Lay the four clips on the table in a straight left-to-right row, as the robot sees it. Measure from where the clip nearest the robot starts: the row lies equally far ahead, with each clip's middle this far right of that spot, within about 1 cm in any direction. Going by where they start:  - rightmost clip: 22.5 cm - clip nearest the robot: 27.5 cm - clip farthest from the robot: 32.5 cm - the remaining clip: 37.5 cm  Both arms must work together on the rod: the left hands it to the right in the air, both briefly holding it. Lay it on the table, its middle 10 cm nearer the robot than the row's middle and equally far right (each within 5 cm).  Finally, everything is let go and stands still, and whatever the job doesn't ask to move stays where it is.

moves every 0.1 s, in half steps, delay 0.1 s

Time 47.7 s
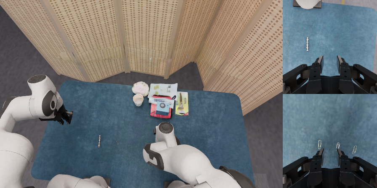C563 R528784296502598483599500510027e546629241 L392729324501596474400500497029e413632229

R395512521504488502500
R409514518502492502500
R405516517502492502500
R403518519502490502500
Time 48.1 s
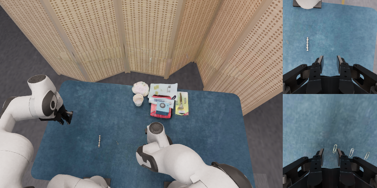C563 R516784298503599486599500517027e544630243 L392729324501596474400500497029e413632229

R393518522504488502500
R409518518502490502500
R407518517502490502500
R403518517502488502500
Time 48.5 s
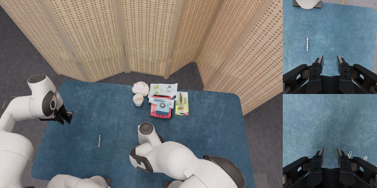C563 R505784300503599489597500524027e541630248 L392729324501596474400500497029e413632229

R393518520504486502500
R409518517502490502500
R405520517502490502500
R401522517502490502500
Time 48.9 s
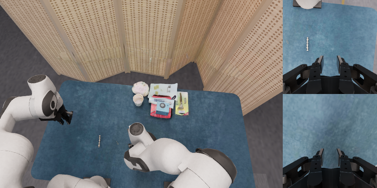C563 R493784302503600492595500531027e538632252 L392729324501596474400500497029e413632229

R391522520504488502500
R407522517502490502500
R405522517502490502500
R403522519502490504500
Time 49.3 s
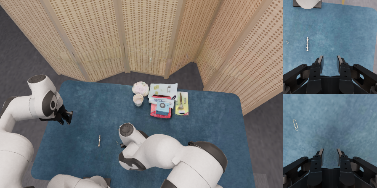C563 R481784304502600496593499538027e535634257 L392729324501596474400500497029e413632229

R395522521502488504500
R413522518502490502500
R417526518502492502500
R425528517502492500500
